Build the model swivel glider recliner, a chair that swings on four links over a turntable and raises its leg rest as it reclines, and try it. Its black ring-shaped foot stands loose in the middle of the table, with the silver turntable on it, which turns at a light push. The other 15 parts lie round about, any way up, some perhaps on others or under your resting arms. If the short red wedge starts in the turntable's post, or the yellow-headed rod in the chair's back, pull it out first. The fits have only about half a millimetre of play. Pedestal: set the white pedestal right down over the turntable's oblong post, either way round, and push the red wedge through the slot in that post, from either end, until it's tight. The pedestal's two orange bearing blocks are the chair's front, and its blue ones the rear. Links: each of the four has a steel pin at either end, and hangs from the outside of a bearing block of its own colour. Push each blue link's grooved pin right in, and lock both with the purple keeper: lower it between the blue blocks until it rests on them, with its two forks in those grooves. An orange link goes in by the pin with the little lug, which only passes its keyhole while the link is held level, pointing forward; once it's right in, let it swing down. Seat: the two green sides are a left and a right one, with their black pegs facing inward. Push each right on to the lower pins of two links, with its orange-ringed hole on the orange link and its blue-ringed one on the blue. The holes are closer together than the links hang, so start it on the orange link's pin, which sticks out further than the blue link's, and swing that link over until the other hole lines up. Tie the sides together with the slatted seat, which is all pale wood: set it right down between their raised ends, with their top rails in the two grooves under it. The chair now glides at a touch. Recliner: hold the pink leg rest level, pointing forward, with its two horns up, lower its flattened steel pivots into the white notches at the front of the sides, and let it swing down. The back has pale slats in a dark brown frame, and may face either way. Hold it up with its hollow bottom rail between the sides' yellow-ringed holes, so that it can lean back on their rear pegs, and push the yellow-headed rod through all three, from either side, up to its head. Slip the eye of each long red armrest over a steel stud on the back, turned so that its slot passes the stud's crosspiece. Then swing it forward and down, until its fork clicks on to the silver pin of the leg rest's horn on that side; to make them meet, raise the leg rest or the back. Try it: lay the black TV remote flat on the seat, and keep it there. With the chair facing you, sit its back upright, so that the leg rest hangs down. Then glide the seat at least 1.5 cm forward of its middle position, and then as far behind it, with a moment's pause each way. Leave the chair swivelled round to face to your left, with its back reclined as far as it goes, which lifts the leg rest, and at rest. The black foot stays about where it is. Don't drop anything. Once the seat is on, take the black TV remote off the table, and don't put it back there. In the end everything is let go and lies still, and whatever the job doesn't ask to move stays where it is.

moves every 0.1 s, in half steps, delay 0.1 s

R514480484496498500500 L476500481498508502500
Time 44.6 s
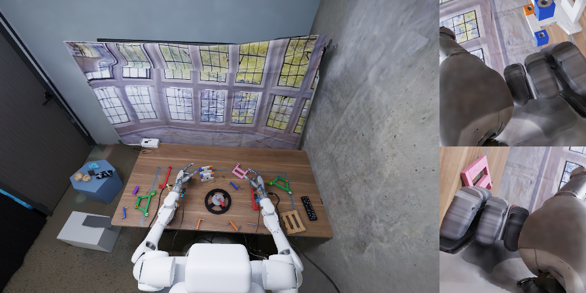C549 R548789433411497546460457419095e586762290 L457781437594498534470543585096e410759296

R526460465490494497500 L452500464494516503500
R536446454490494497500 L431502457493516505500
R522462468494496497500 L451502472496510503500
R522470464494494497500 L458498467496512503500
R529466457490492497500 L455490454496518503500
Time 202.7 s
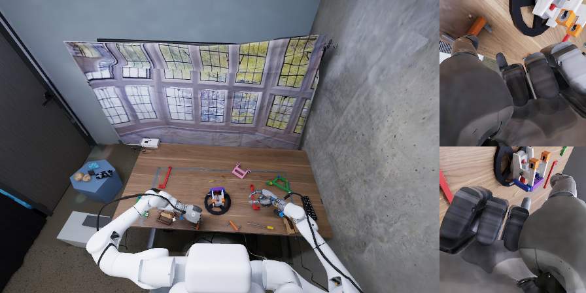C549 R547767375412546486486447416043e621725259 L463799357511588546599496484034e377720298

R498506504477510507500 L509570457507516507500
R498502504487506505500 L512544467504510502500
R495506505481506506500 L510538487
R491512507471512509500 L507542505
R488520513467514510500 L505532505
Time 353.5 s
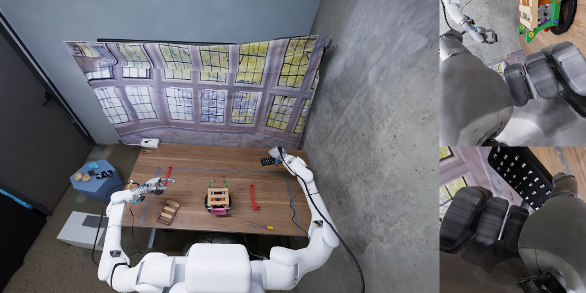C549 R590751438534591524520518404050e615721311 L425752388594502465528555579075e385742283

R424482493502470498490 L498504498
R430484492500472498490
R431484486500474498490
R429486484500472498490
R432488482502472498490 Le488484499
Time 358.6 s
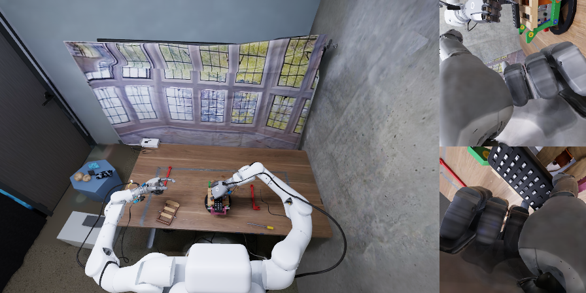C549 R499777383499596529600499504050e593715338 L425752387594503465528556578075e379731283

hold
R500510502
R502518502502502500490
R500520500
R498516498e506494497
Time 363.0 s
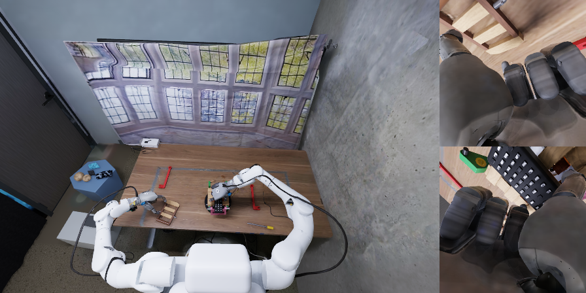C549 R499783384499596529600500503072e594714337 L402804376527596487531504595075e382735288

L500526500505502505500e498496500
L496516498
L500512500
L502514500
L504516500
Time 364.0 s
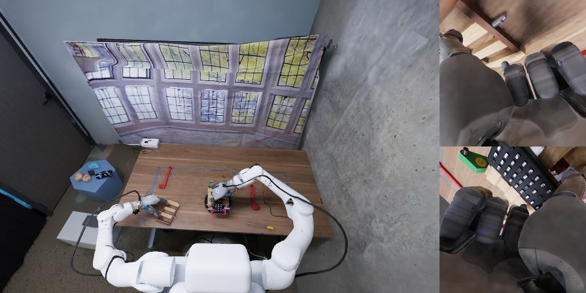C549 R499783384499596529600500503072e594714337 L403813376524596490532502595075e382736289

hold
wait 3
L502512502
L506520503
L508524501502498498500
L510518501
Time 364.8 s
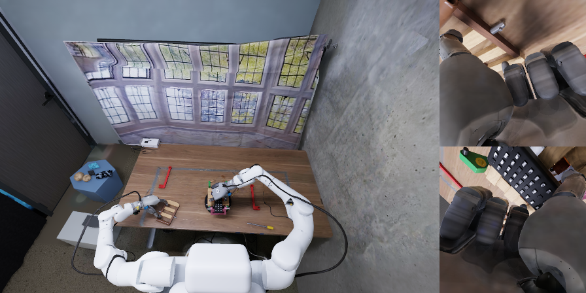C549 R499783384499596529600500503072e594714337 L403816376524597491532501595075e383736290

L506514499
L504514498e496492503
L504516498e495490505
L500518496
L502514498
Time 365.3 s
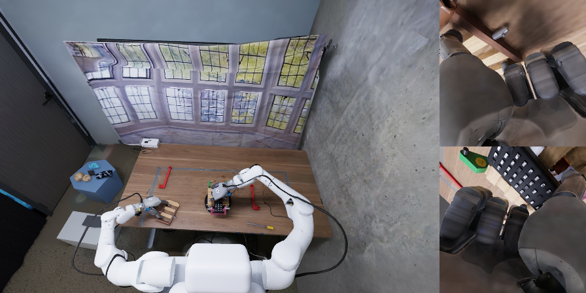C549 R499783384499596529600500503072e594714337 L404820376524597491531501595075e383736291

L502508500
L502504500
L502502500500500500460
L502500500500500500460
L502500500500500500460
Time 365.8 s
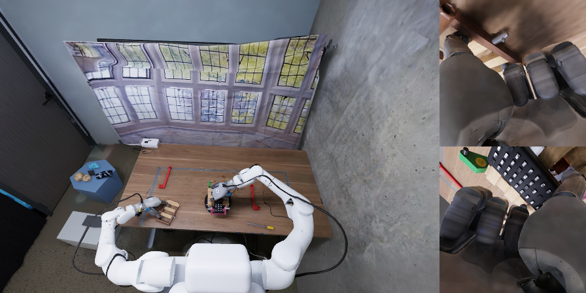C549 R499783384499596529600500503072e594714337 L404820376524597491531501595063e383736291

L502502500500500500460
L502502500500500500460
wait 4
L500486498
L500472498
L498444500
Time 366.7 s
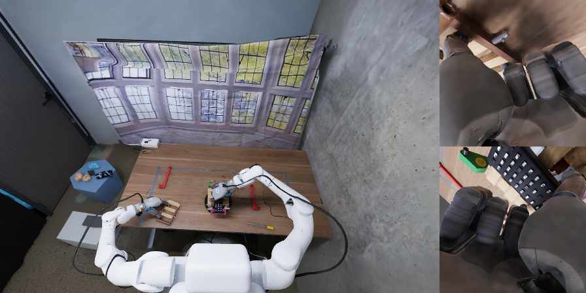C549 R499783384499596529600500503072e594714337 L405820376524597491531501595063e382736290

L494426501
L494448499
L495482495e489478495
L497500496e494488501
L498496500
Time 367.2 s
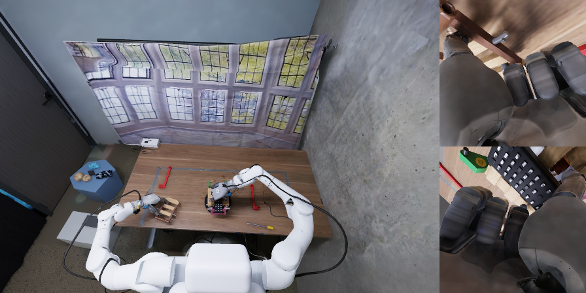C549 R499783384499596529600500503072e594714337 L404810376524597491531501595063e379731285

L498494502
L498492504
L498494504
L500496502
hold
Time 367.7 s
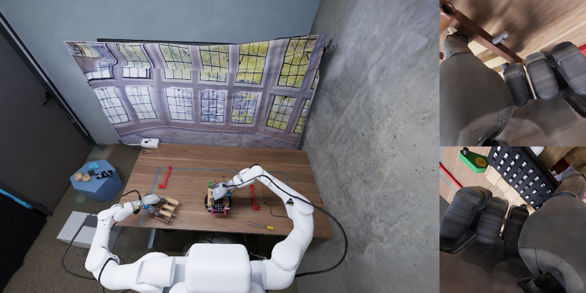C549 R499783384499596529600500503072e594714337 L404810376524597491531501595063e378729284

hold
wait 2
R499468492 L531468514510498497490
R500436482 L559434527523494497490
R508408471499502508466 L578416525527494495490
R518398464494506515466 L579428513525494497490
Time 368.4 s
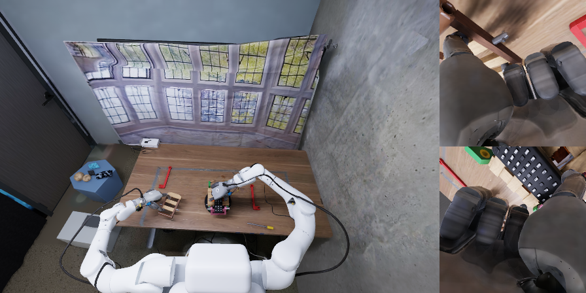C549 R499775380498596528600501503063e597711336 L411800382526596503528489595063e377728279

R529402457489510525487 L583436516525492497490
R533408456486512531500 L586436522527492495490e515532441
R536422454484512532500 L589438527531492494490e524546450
R533430456484514532500 L590436535533490492490
R528448467485514526500 L581444532529492493490
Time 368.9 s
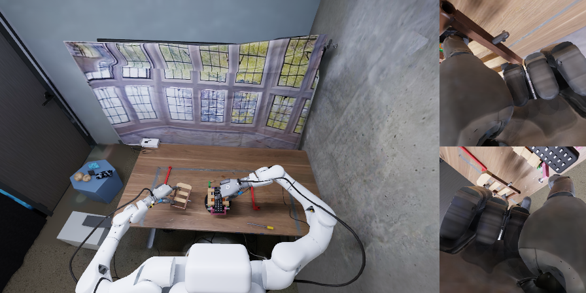C549 R506750368474595517596528491038e613706322 L434781390528591532520462590063e379732265

R525464479487512521500 L570456524523492495490
R520472482487512521500 L561460525521492494490
R514482488492508513500 L542472517515496496490
R513488491493508511500 L544472517517496496490
R511482493490512517500 L550468524521494496490
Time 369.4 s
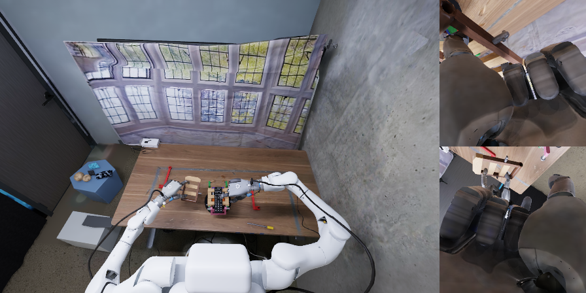C549 R510744365462592511589540480038e620704311 L446773395528584546514448584063e384739263

R517482496488514519500 L565460526523494495490
R513492495491508511500 L544472519515496496490
R512496499491510511500 L546472520515496496490
R516492502490514515500 L551468526519494496490
R522496501488516517500 L567460528523494495490
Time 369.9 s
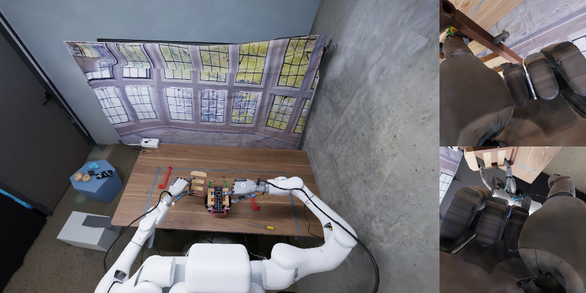C549 R513740365451587509581549468038e623704304 L458767400527575560510436576063e389746264

R514498498491510511500 L546470520517496496490
R516504500491512509500 L548474522517496496490
R522502503488516513500 L555476529521494496490
R530506502486518514500 L569474530523494495490
R520508498491512509500 L546480522517496494490
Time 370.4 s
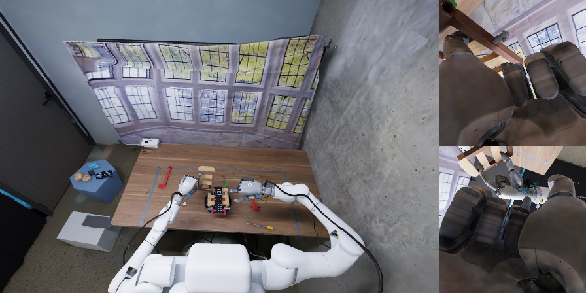C549 R519739365441580508569555453038e625703295 L473760406526562574505422563063e399756269

R526512501491512507500 L548486524517496494490
R534512506489518511500 L555492531521492496490
R543518507486522512500 L573494533525492495490
R534514502489516509500 L550492522517496496490
R550522504486522512500e499522443 L534518518508498497490
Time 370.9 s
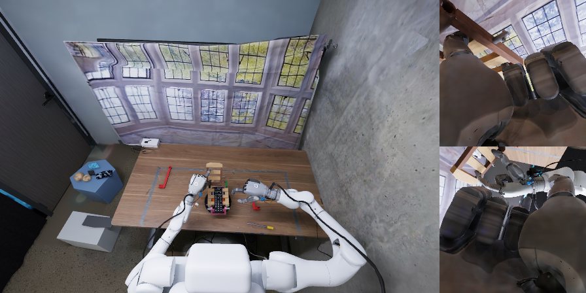C549 R525740367436576509559556442038e625707286 L486759412524548584500413550063e411764275

R566530508482528514500e499514437 L522540517508496497490
R556528505484524512500 L521542513
R562534501485526510500 L511520507
R568540500485526508500e488578416 L503498504
R563536499485524508500e483582421 L502496502
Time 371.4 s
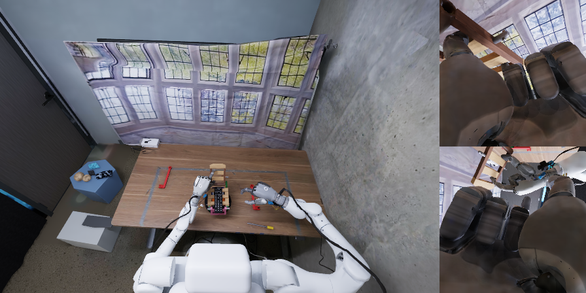C549 R537746368433573513544554428038e625711275 L488764414524545586498412547063e416766278

R561526499489524509500
R563528495489524507500
R567538492487524505500
R545528495492516503500
R543528493492514501500e486518462
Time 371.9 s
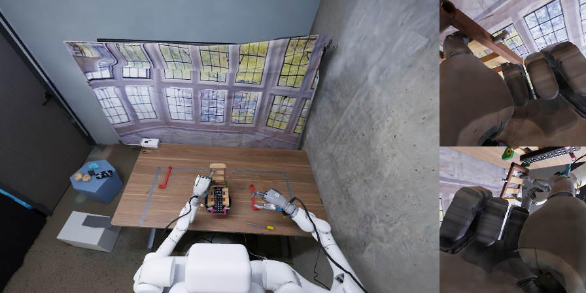C549 R552754367432571519526547416038e621723259 L489764414523545586498412547063e417766278

R552534490490518501500
R564542487490522503500
R543528491492516501500
R542534489492514499500
R546540483492516499500
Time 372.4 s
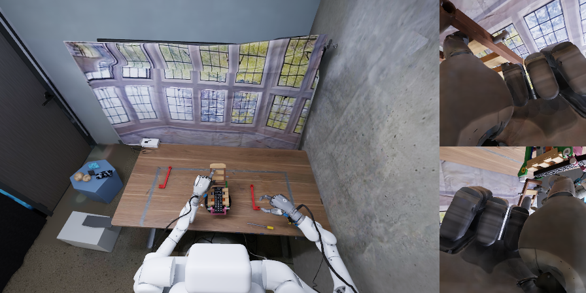C549 R563762365434572523513541410038e618727249 L489764414523545586497411546063e417766278

R557552481488522499500
R538534486492516499500
R534536482492514497500
R537544478490516497500
R547556473488520497500
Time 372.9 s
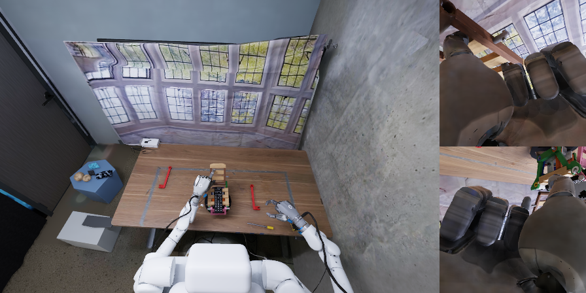C549 R573772361439574527501535406038e615728241 L489764414523545586498411546063e417766278

R530538481492512497500
R527538479492512497500
R533548476493516495500
R538560468489520493500
R525538479492514497500
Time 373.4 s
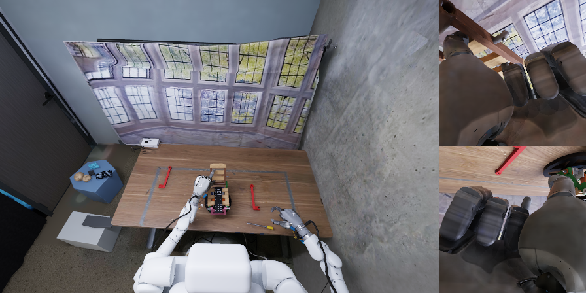C549 R583786355447580529488527404038e610729233 L489764414523545586498411546063e417766278

R521538478494512497500
R525552475493514495500
R530566467489518495500
R519542478492512497500
R512542483494508497500
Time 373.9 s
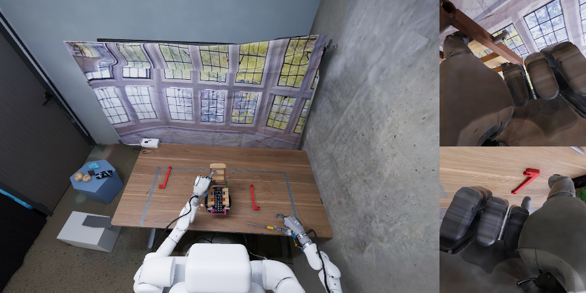C549 R589797349453583530478521405038e605730227 L489764414523545586498411546063e417766278

R510546487495508495500
R512550485494510497500
R509538489496508500500
R509532491496506500500
R505522495e488514499
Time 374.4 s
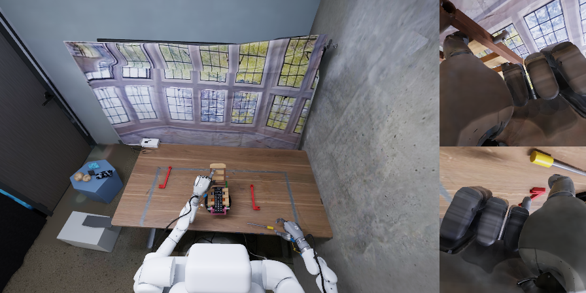C549 R591806347457585529473519406038e603732225 L489764414523545586498411546063e417766278

R500518500e490516501
R498516504
R496516503
R496514502
R496514502
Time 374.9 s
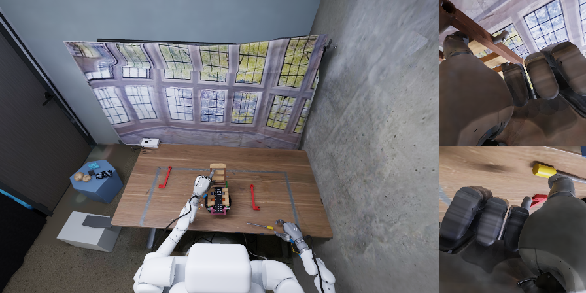C549 R591811347458586529472518406038e601735226 L489764414523545586498411546063e417766278

R496516502
R496512502
R496504500
hold
hold
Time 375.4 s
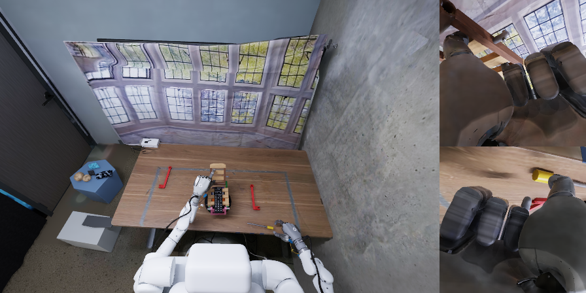C549 R591813347458586529472518406038e601736227 L489764414523545586498411546063e417766278

hold
R493510507
R488518515
R488516513498500500500
R491514511
R491514507
R491514507
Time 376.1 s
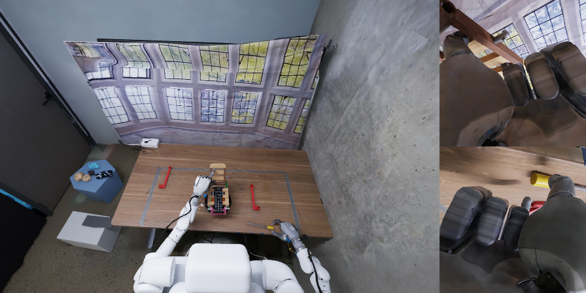C549 R588816350458586528473518405038e601738229 L489764414523545586498411546063e417766278

R495514505
R497510506
R497512506
R495514505
R498510504
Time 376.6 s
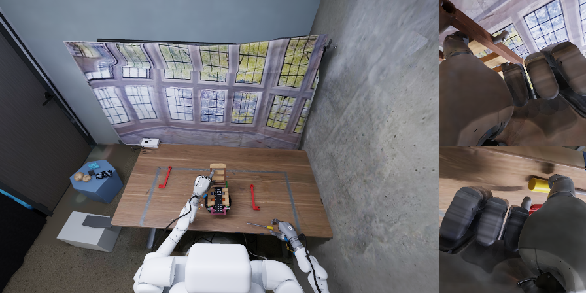C549 R587819351458586528473518405038e600740231 L489764414523545586498411546063e417766278

hold
R502500500500502500461
R500500500500500500461
R500500500500500500490
R500500500500500500490
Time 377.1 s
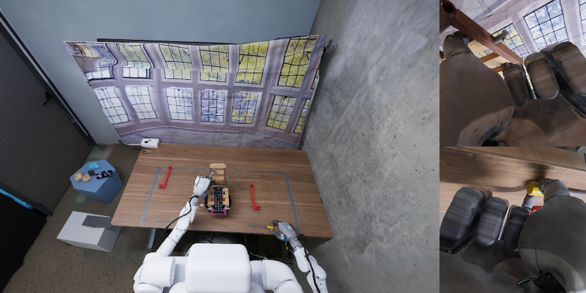C549 R587820351458586528472517406012e600740231 L489764414523545586498411546063e417766278

R500500500500500500490
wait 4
R500486500
R500470500
R502444500
R502428500
R502452500
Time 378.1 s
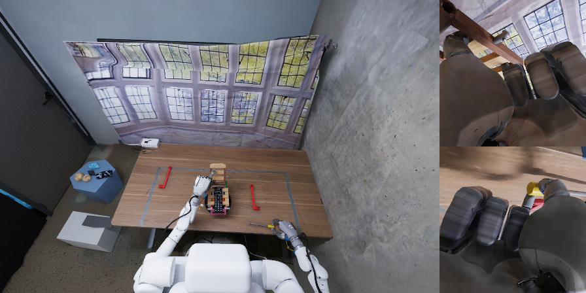C549 R586811351457586528472517405012e600738228 L489764414523545586498411546063e417766278

R502482498
R504500497
hold
hold
hold
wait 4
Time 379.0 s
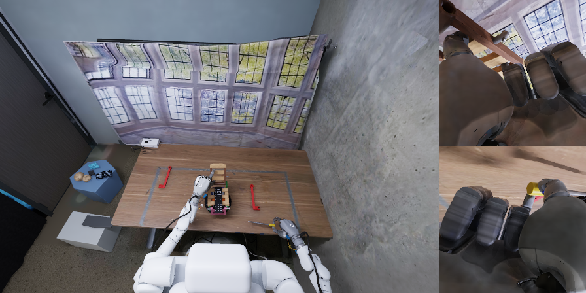C549 R587809351458586528472517406012e601736227 L489764414523545586498411546063e417766278

R487494527502498502490
R474488553502496504490
R466484568503494504490
R463482570506494503490
R461482570505494505490
R464480566503494504490
